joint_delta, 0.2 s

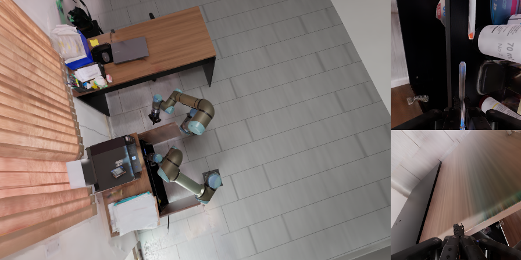R joints 41 -106 141 -122 -57 -97, 402 -334 4, 37 41 -83, -74 67 0, 0. L joints 41 -33 108 -198 -77 47, 593 -83 -262, 53 -24 -82, 85 4 53, 7. Camera 129 156 1727, -5 -19 -98, -97 25 0

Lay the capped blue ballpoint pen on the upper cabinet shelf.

L512515475508493511494
